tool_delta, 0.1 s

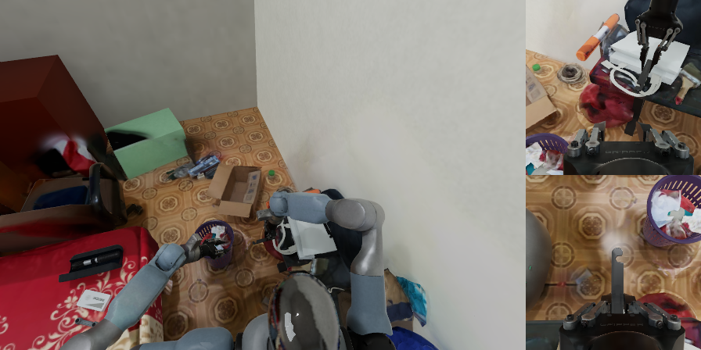R 6 1131 554, -20 98 -5, -28 -1 96, 17. L -177 1074 490, 55 70 46, 64 0 -77, 44. Camera 1722, -1 76 65, 100 1 0

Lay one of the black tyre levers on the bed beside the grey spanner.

R501499500500500500483 L537517547482498517499
